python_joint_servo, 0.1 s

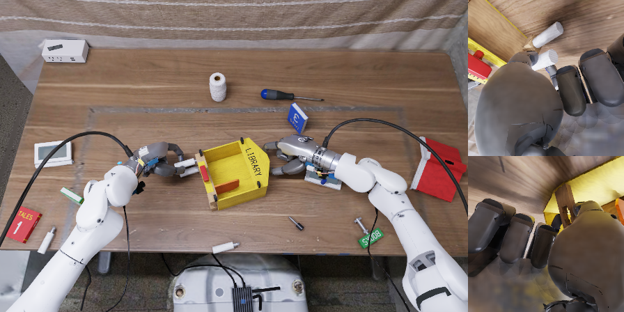R joints -29 -37 -39 -59 -23 42 14, 547 -76 43, -19 67 -71, -96 -28 0, 20, tips -34 -151 231, -31 -177 231, -14 -149 134, 6 -152 126, 27 -156 120. L joints 51 48 23 -113 18 29 -29, 537 169 74, -5 -55 -83, 91 32 -26, 15, tips -37 154 229, -39 177 229, -9 137 133, 10 139 129, 36 142 125. Camera 108 25 1037, 43 -1 -90, -1 -100 0
right.servo_j([-0.503, -0.650, -0.677, -1.034, -0.393, 0.737, 0.241])
right.gripper.move(0.020)
right.move_thumb(-0.034, -0.151, 0.231)
right.move_index(-0.031, -0.177, 0.231)
right.move_middle(-0.014, -0.149, 0.134)
right.move_ring(0.006, -0.152, 0.126)
right.move_little(0.027, -0.156, 0.120)
left.servo_j([0.883, 0.842, 0.397, -1.979, 0.312, 0.513, -0.499])
left.gripper.move(0.015)
left.move_thumb(-0.037, 0.154, 0.229)
left.move_index(-0.039, 0.177, 0.229)
left.move_middle(-0.009, 0.137, 0.133)
left.move_ring(0.010, 0.139, 0.129)
left.move_little(0.036, 0.142, 0.125)

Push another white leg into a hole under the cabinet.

right.servo_j([-0.503, -0.651, -0.677, -1.034, -0.393, 0.738, 0.241])
right.gripper.move(0.000)
right.move_index(-0.030, -0.176, 0.231)
left.servo_j([0.868, 0.827, 0.417, -1.979, 0.319, 0.520, -0.503])
left.gripper.move(0.000)
left.move_middle(-0.009, 0.137, 0.132)
